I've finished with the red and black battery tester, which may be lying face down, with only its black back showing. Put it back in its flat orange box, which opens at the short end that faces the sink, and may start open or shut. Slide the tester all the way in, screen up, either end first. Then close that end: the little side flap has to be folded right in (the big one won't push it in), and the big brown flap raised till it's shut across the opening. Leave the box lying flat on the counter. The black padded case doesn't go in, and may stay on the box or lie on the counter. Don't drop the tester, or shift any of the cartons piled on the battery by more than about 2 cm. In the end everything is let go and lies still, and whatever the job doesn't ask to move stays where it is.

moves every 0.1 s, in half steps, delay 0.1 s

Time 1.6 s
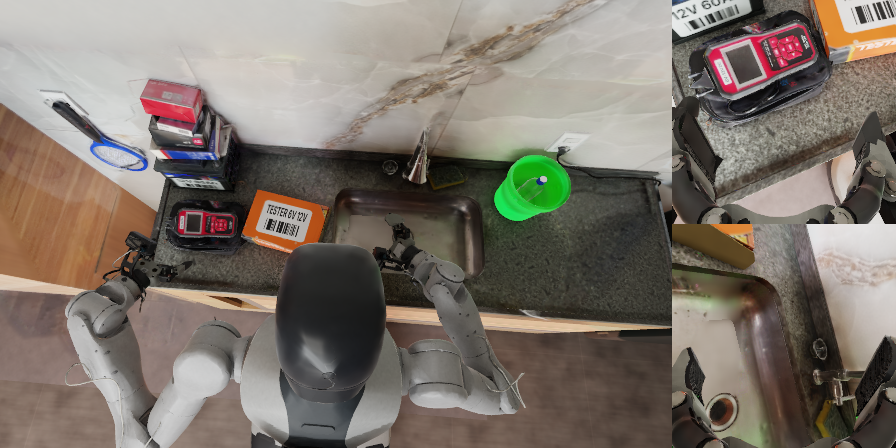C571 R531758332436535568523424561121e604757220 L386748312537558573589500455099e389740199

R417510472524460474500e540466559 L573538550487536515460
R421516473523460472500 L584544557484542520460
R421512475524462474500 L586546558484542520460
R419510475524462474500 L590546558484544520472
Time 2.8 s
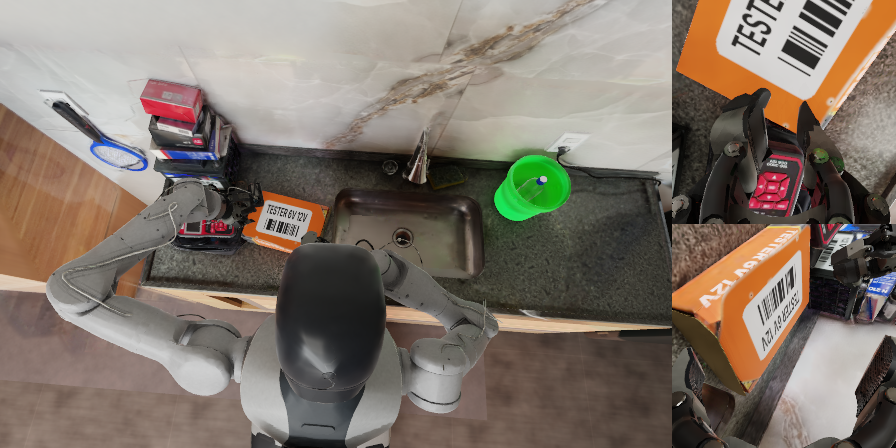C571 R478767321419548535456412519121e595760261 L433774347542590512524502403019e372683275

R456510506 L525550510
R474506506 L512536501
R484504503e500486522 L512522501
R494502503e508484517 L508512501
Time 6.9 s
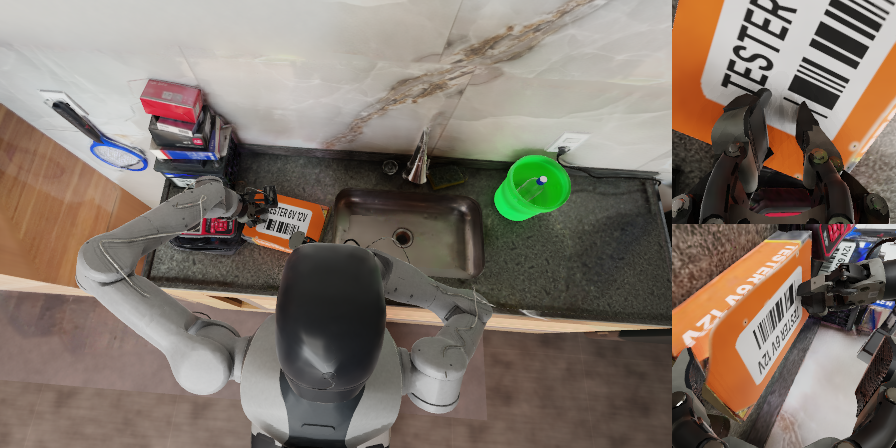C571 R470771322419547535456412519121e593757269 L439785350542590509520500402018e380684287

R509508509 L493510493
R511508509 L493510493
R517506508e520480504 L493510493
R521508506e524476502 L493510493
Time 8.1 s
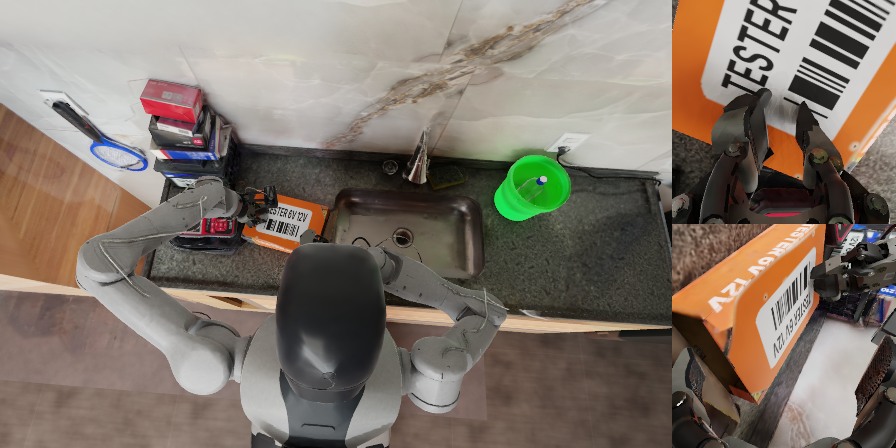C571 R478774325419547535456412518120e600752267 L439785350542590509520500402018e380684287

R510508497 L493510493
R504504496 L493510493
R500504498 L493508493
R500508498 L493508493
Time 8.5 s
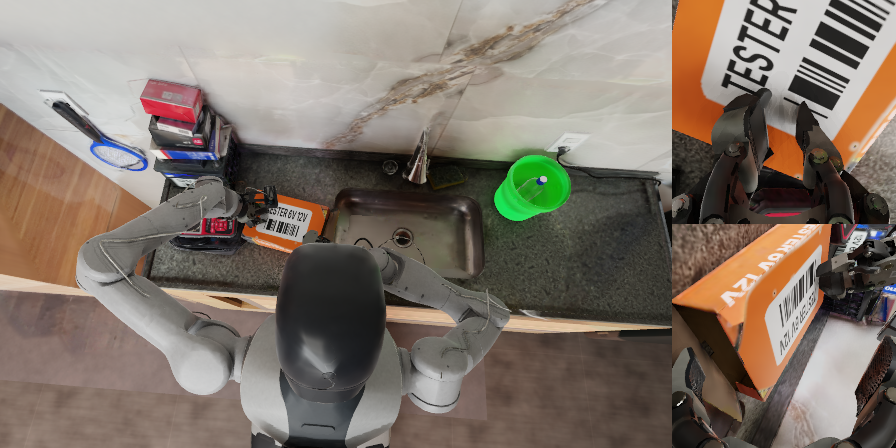C571 R480775324419548535456412518120e601751266 L439785350542590509520500402018e380684287

R500510496 L493508493
R500500500 L493508493
R500500500 L493508493
L493510493
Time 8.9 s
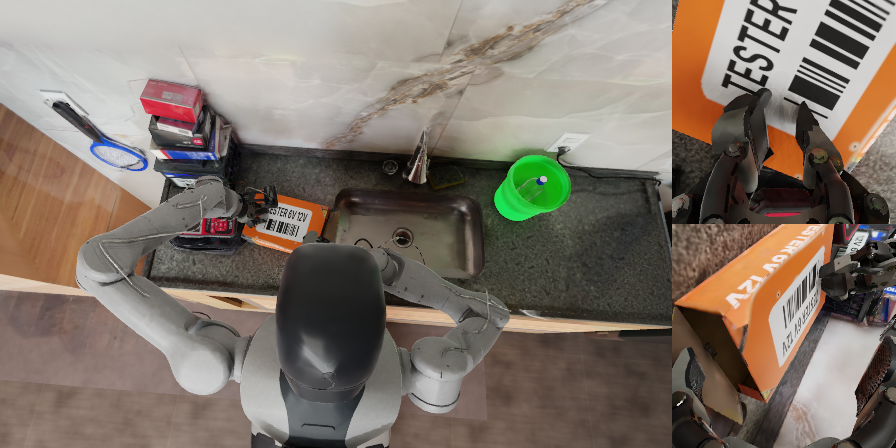C571 R480776324419548535456412519120e602752265 L439785350542590509520500402018e380684287

L493510493
L493510493
L493510493
L493510493
L493510493
L493510493
L493510493
L493510493
L493510493
R508506499 L493510493
R516512501 L493512493
R530528503 L493512493
R541536504 L493510493
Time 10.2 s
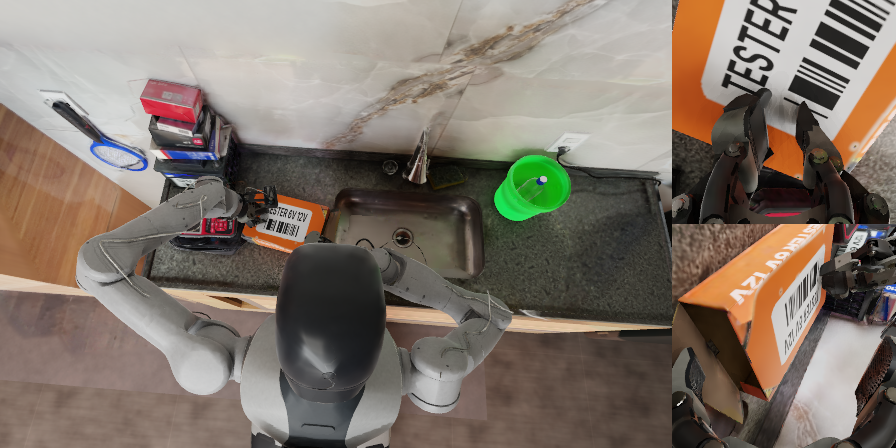C571 R482777324419546535457411518120e603751264 L439785350542590509520500402018e380684287

R539540506 L493510493
R533534509 L493510493
R519520510 L493510493
R511506511500504500500 L493510493
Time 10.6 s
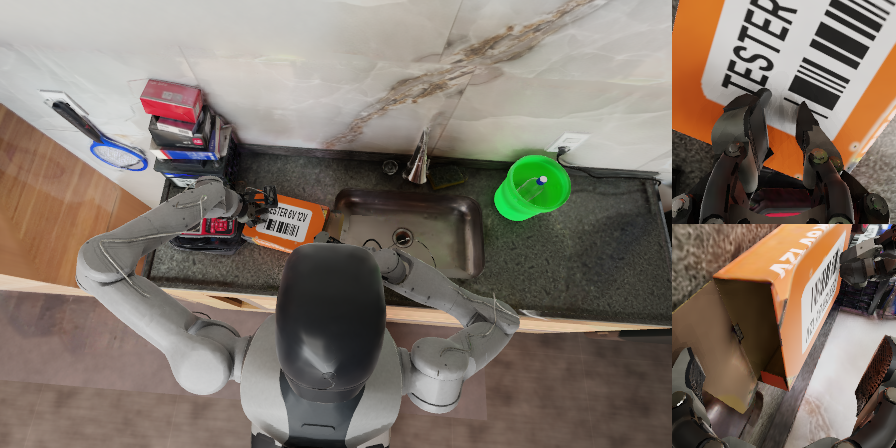C571 R488783326419547535457412518120e606749261 L439785350542590509520500402018e380684287

R510482541504512504500 L493510493
R515466573505520508500 L493510493
R513472597507524511500 L493510493
R510484608509524511500 L493510493
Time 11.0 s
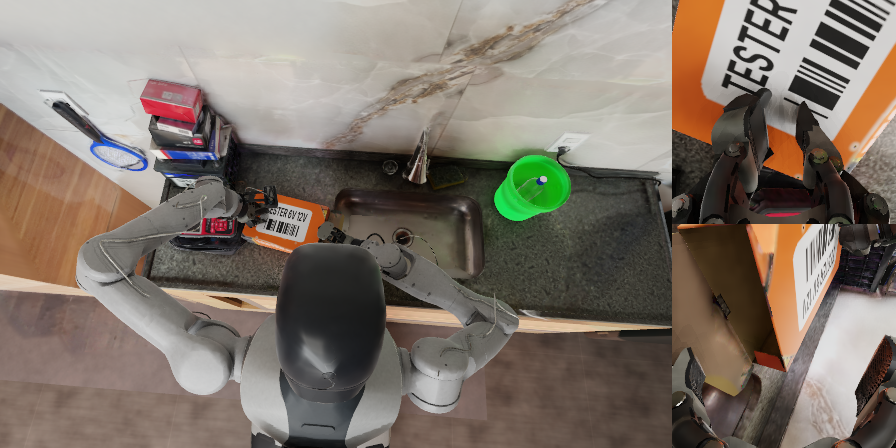C571 R491780336421543544462410521120e605750262 L439785350542590509520500402018e380684287

R497496597505520510500 L493508493
R486494586505516508500 L493508493
R467494559502508504500 L493508493
R456494542 L493508493
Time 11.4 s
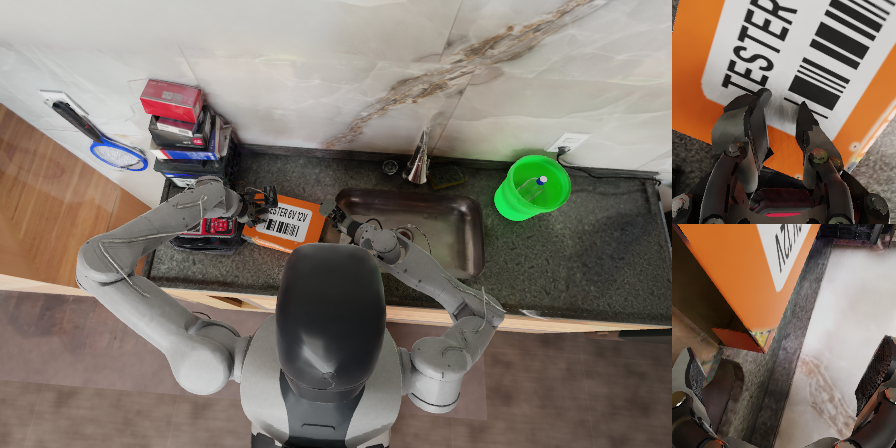C571 R490780355426537556470407522120e598754268 L439785350542590509520500402018e380684287

R451494533 L493508493
R451498531 L493510493
R467498529 L493510493
R484496526 L493510493
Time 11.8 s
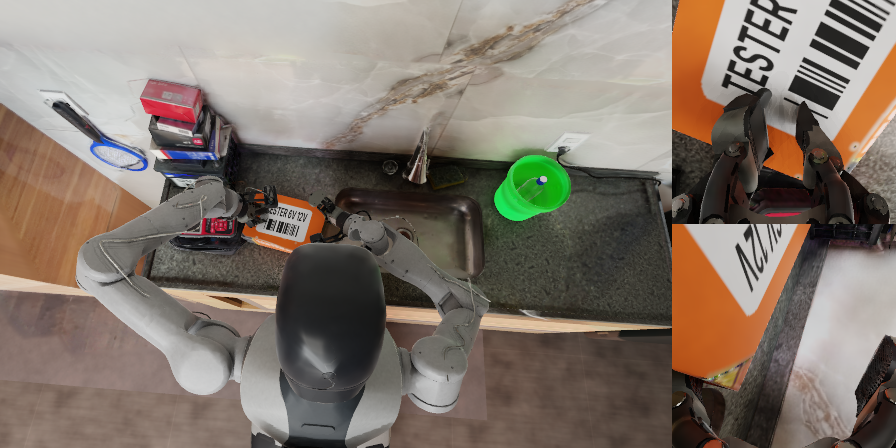C571 R482779362426537556471407522121e590756274 L439785350542590509520500402018e380684287

R494496519 L493510493
R495494513 L493510491
R497494506 L493510491
R496494502 L493512491
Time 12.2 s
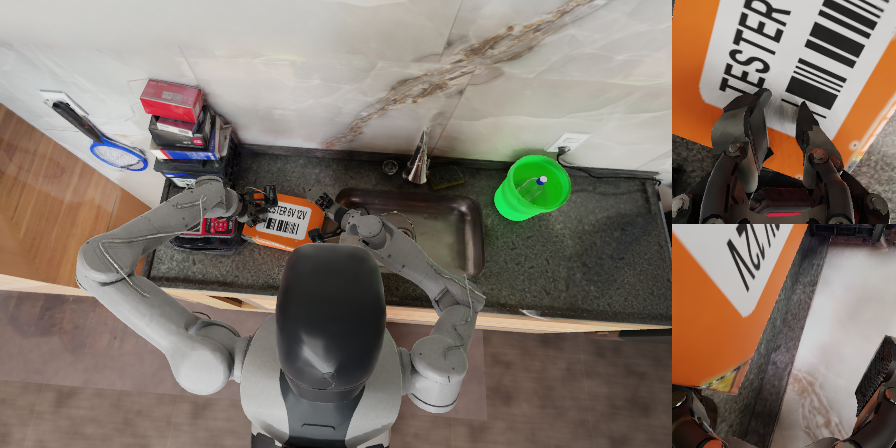C571 R481780365426537556470407522121e587755276 L439785350542590509520501402018e380684287

R496494500 L495512490
R496494500 L495512490
R496496500 L493512491
R496496500 L493512491
L495512488
L495512488
L495510488
L495510488
R509498489 L495510488
R518498480 L495510488
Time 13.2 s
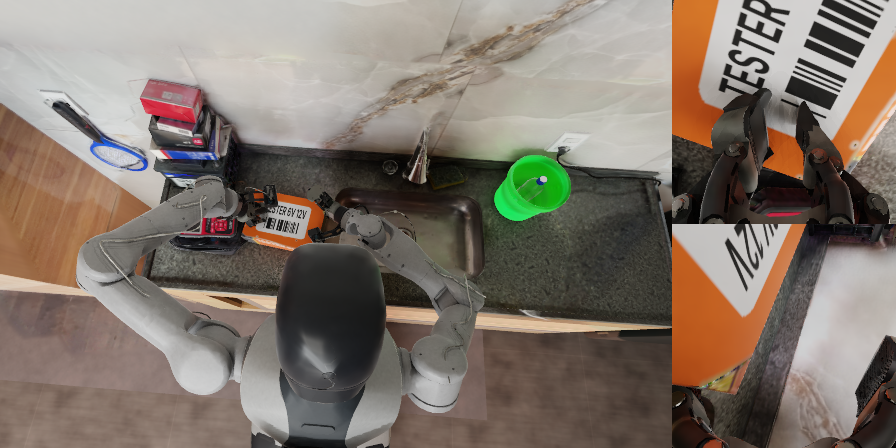C571 R481779365426537556470407522121e588755276 L439785351542590509520501402018e380684287

R545500464 L495512488
R568504452 L493512491
R600506447 L479474488501504512540
R615502443498500498500 L465438487506506522540
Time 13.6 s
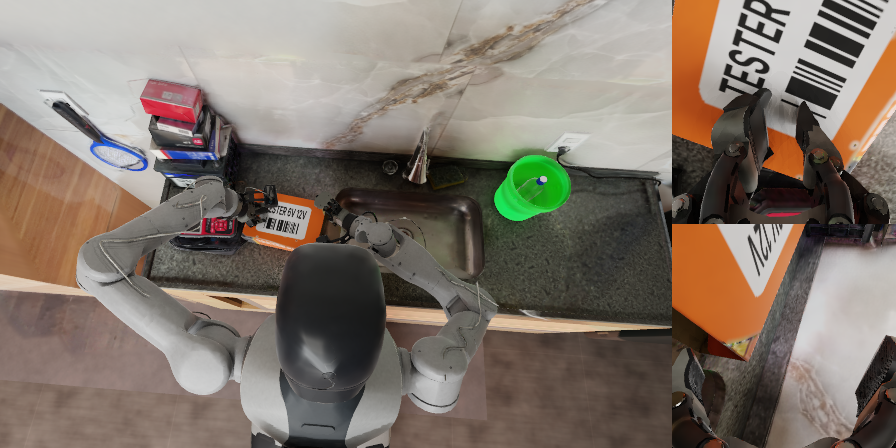C571 R489777357425535556471406520121e597753269 L438785350540591509520501402024e379684286

R626500446500498498500 L439436488517508531540
R628500446 L414460482520512538540
R630502446497500494500 L393492470520512542540
R630500446497498494500 L387508470522514544540
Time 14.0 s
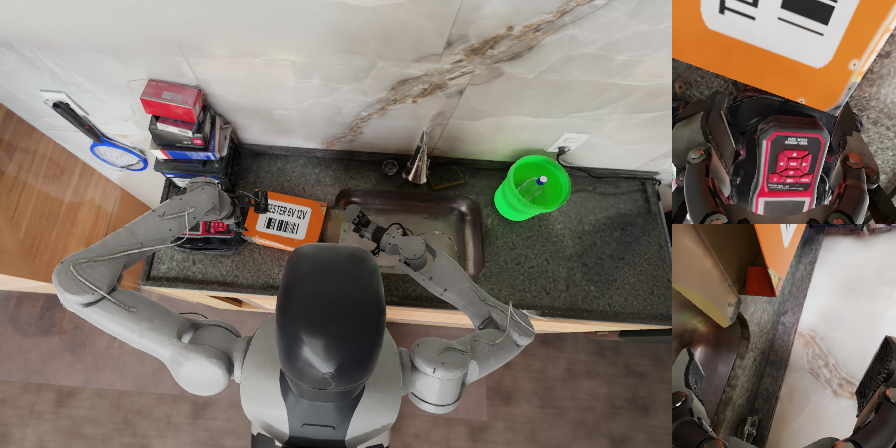C571 R512774346423534554472406519121e613742254 L422776347516597518510516402085e374681276

R630500448497498494500 L401516467517512537528
R630500448497498494500 L417512472513510529514
R630500446 L446508481510506519500
R630500446497500494500 L469506487505502512500
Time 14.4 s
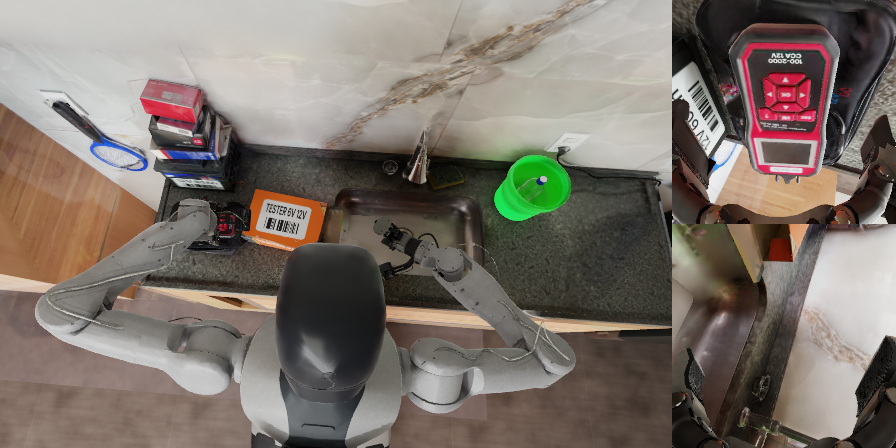C571 R535771335421533551471406517121e623724239 L402777342492595530496529405120e366689263

R627500444495498494500 L487504491503502506500
R632504448495500494500 L498504496
R632502448495500494500 L500502496e502490502
R630502446495500494500
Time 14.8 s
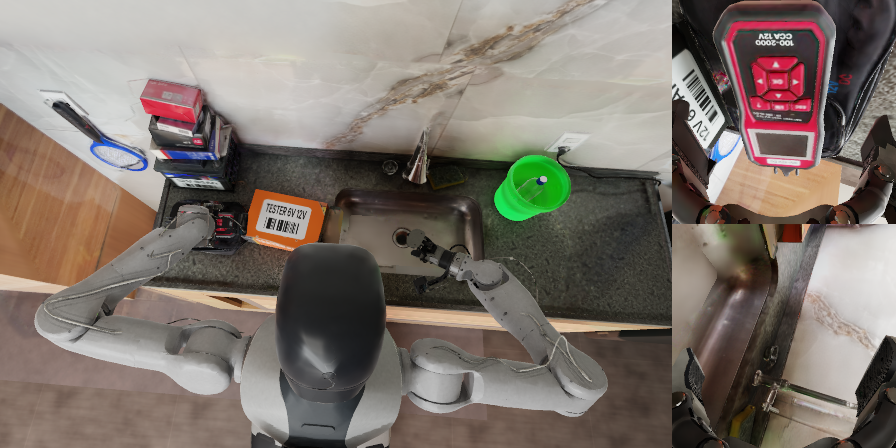C571 R558769324419533548471406516121e625705228 L400778341489594532494531405120e364692260

R614500455497502494500
R597502461497502494500e491452491
R568502474e494466499
R547506482
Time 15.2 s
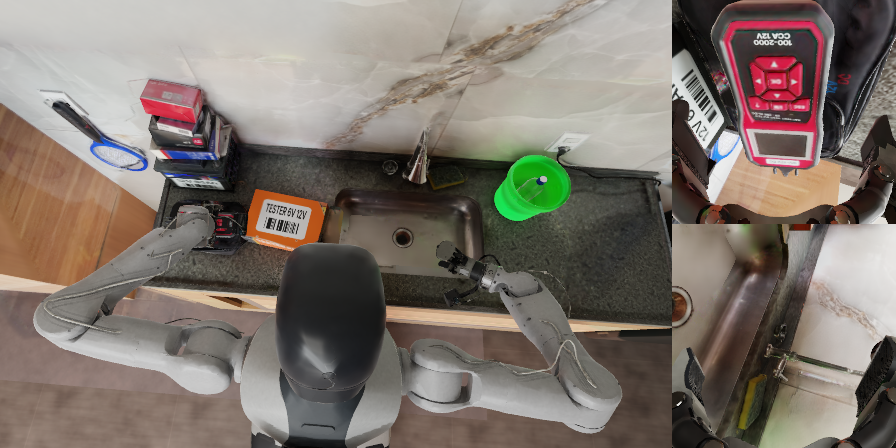C571 R578767315419534547469406516121e624695224 L400778341489594532493531405120e364691260

R523504492
R512504497
R506504497
R506504497
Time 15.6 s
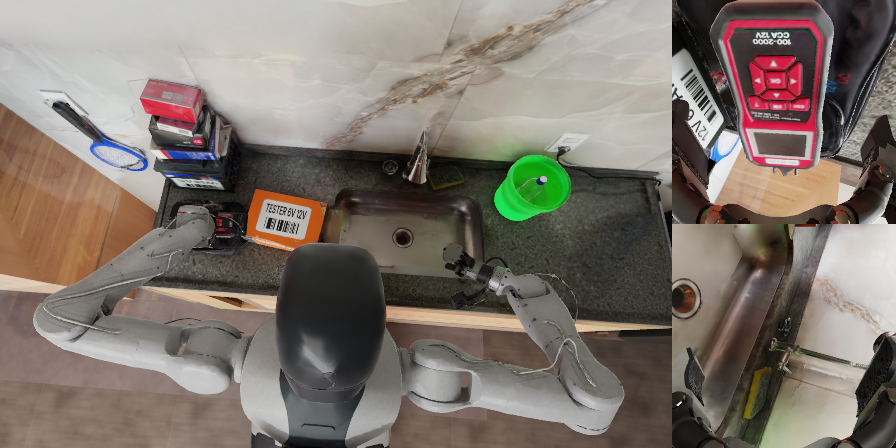C571 R581768314419535547469407517121e623693224 L399778341489594532493531405120e365690261

R506504497
R506504497
R504502500
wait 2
L505508510492498499500
L510516519482496498500
L498530524488496503500
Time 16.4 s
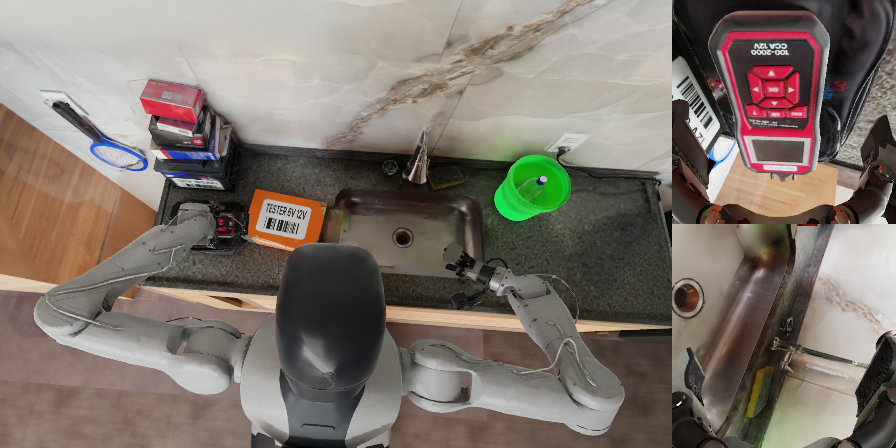C571 R582768313420536547468407517121e623693224 L401779341491596527495527404120e366687264

L494546521
L493548509
L493536511
L495524509
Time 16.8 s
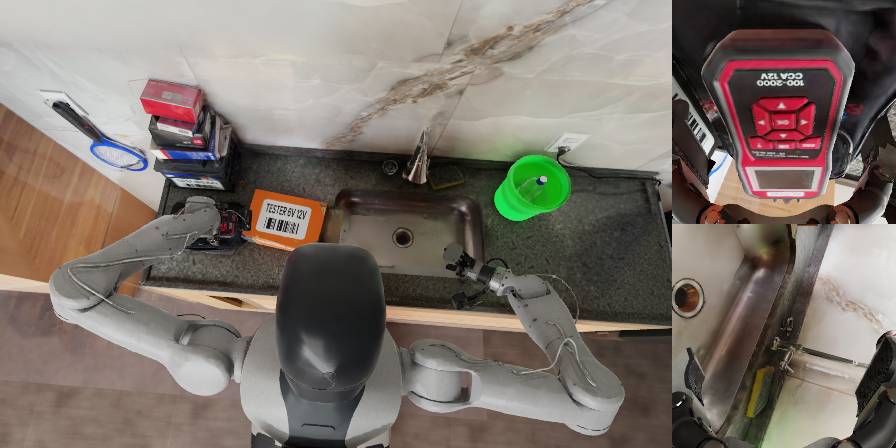C571 R582768313420536547468407517121e623693224 L401787345489597524496523403120e372683274

L494516505
L496506504
L498500504
L500498504500500500460
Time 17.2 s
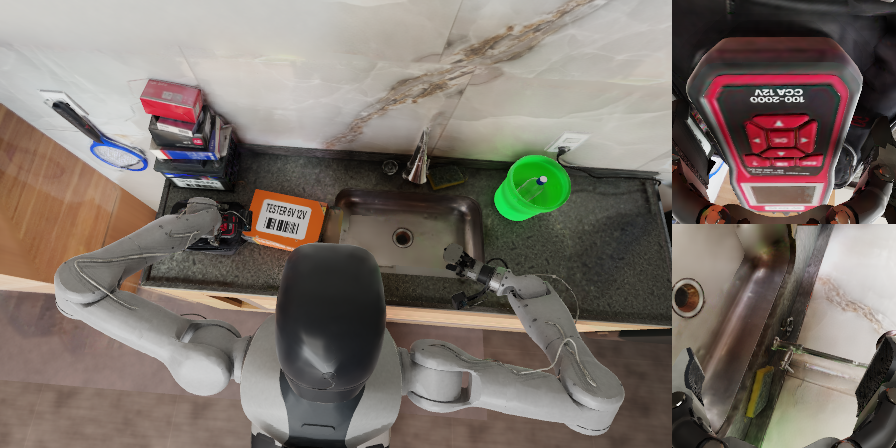C571 R582768313420536547468407517121e623693224 L400790345489597523496523403120e372684276

L498498504500500500460
L498500504500500500460
L498502500498500500460
L498502500500500500460
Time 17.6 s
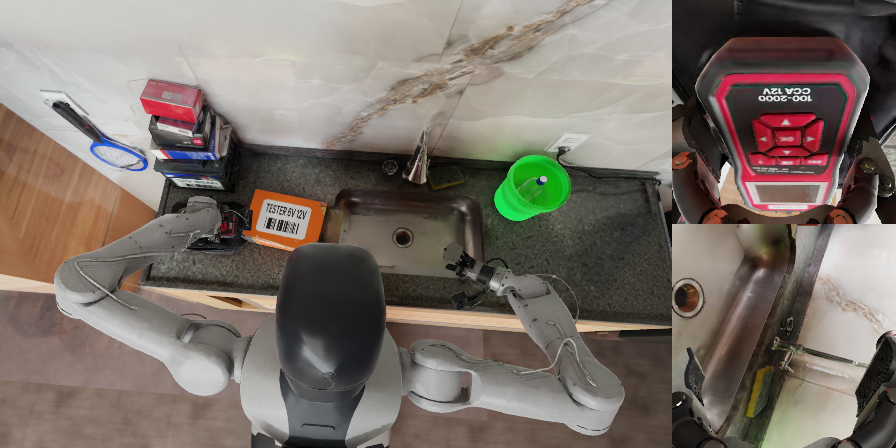C571 R582768313420536547468407517121e623693224 L400790346489597524496523403099e373683276

L498500500500500500460
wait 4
L498490500494500497490
L500480498487498493490
L502458502477496486490
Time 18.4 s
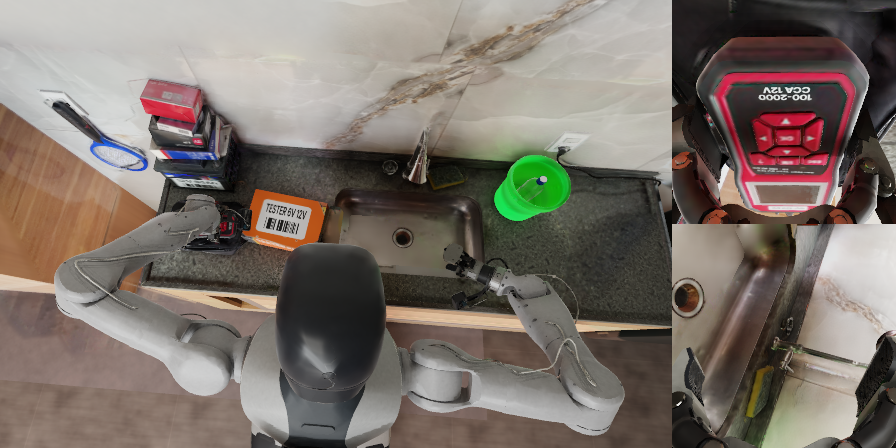C571 R582768313420536547468407517121e623693224 L400789345491598519496519402099e373683277

L505436508468498481490
L540442520481500488490
L578464517493502495490
L609482504496508496490
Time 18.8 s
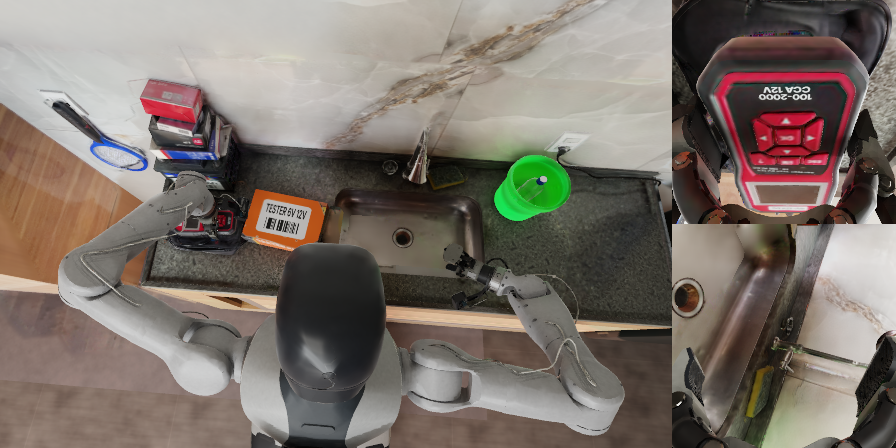C571 R582768313420536547468407517121e623693224 L405780344501600501499501400099e378678281

L617492501500510500490e567462552
L624494499500510502490e573466551
L624496497500510502490
L622496499500510500490
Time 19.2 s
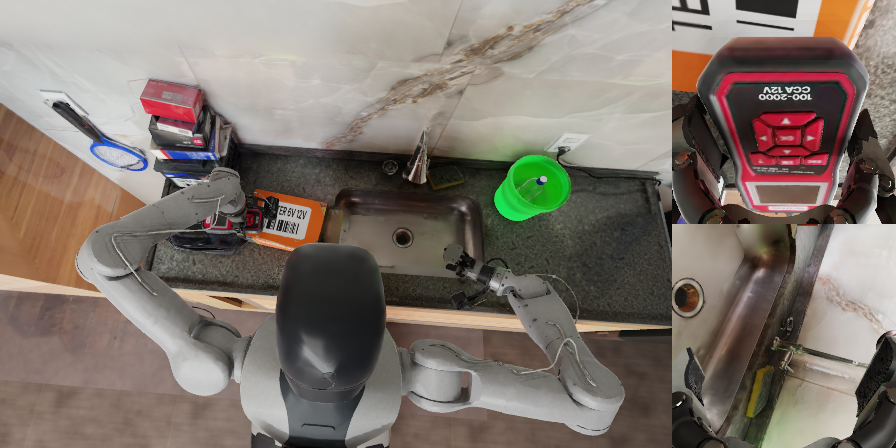C571 R582768313420536547468407517121e623693224 L429779345502600500494500400099e391671291

L624496497500512500490
L625496501502510502490
L625494501502510500490
L624494499500510500490e576510535
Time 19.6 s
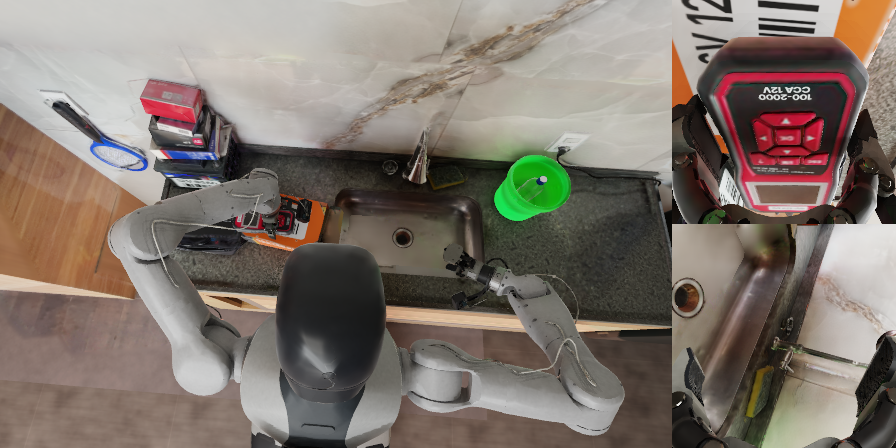C571 R582768313420536547468407517121e623693224 L454778344502600499488499401099e407669300

L623496501500508500490e577516533
L628498496502508498490
L626496492502506498490
L625496486
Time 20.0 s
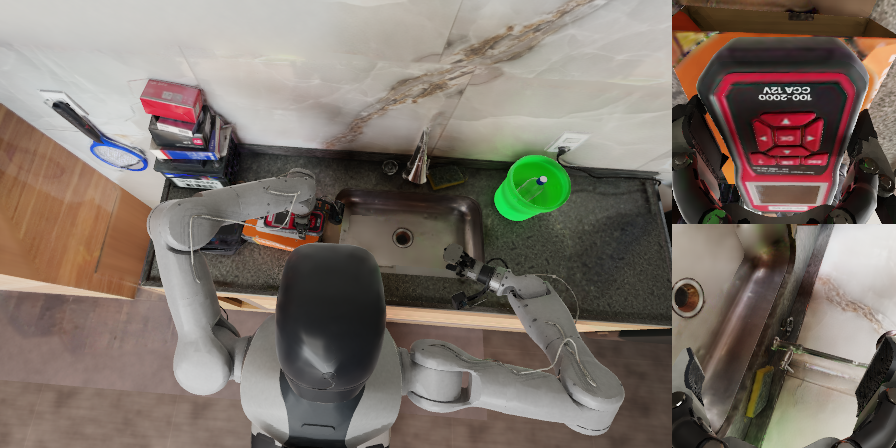C571 R582768313420536547468407517121e623693224 L479778343502600499483500401099e423672306

L625496484500502496490
L625496482499502494490e573530511
L623496483499502494490e571536508
L627498478499502492490
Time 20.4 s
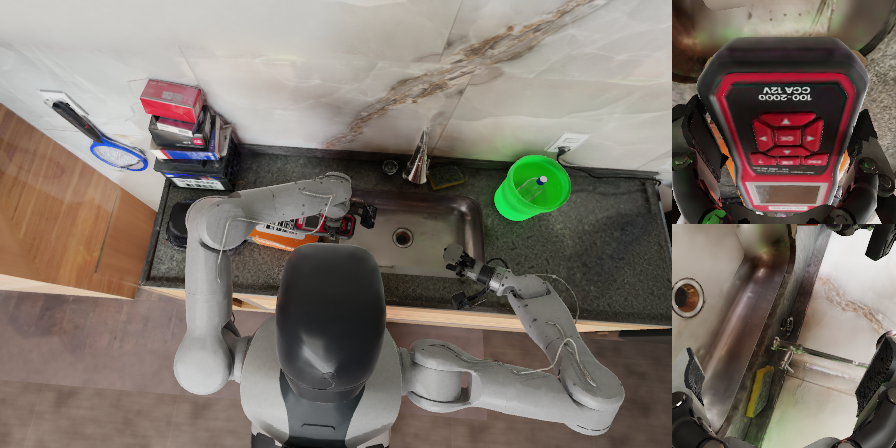C571 R582768313420536547468407517121e623693224 L503778340505600499482500402099e440676308

L627496478499500494490
L621500479499500494490
L617506481499500494490
L577534485
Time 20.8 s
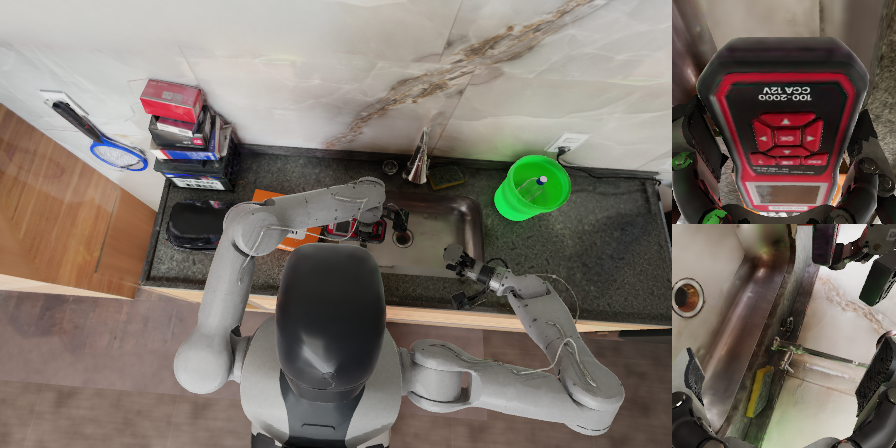C571 R582768313420536547468407517121e623693224 L527778337509600498482500402099e456683308

L541558490e528560501
L512568497e509558507
L505564493
L504544496
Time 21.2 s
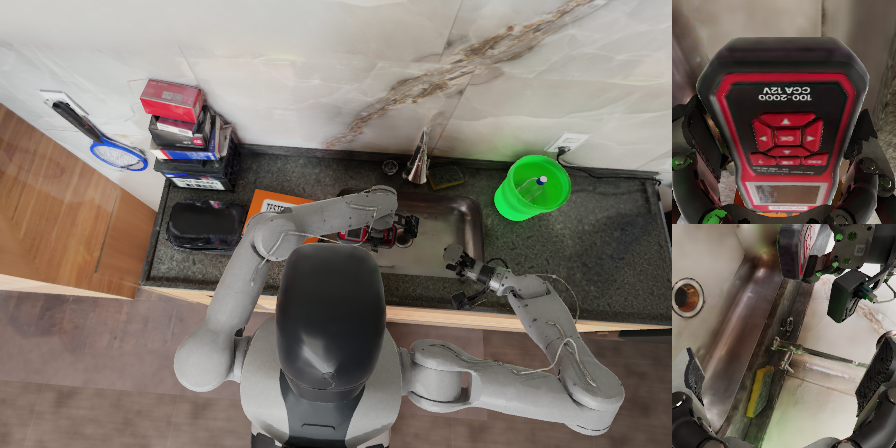C571 R582768313420536547468407517121e623693224 L535789335510600498482500402099e463694307

L498528498
L502510500
hold
hold
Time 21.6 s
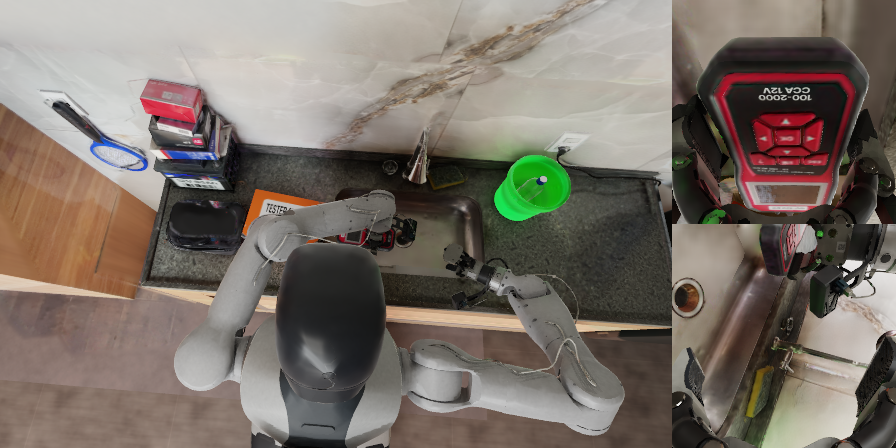C571 R582768313420536547468407517121e623693224 L535794335509600497482499402099e464697307

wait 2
L492502503
L482504504502500502490
L459512508503500508490
L441518511503500512490
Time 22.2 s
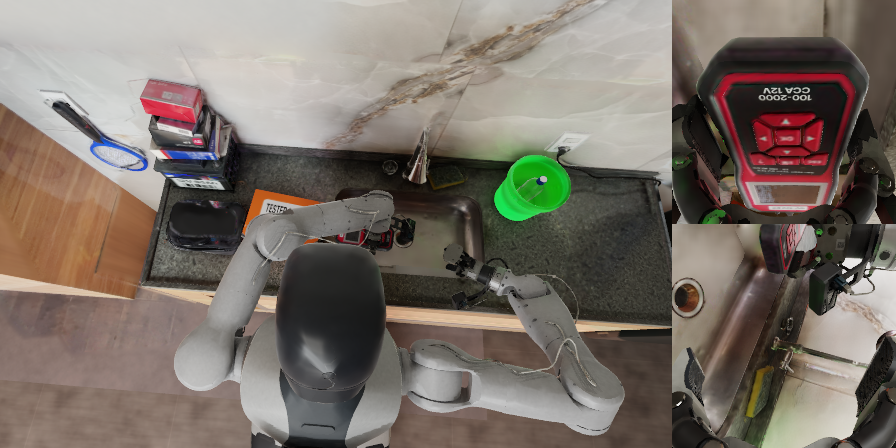C571 R582768313420536547468407517121e623693224 L532795335509600498482500402099e462697308

L427516515501500510490
L421510515501500508490
L417504518
L415502516
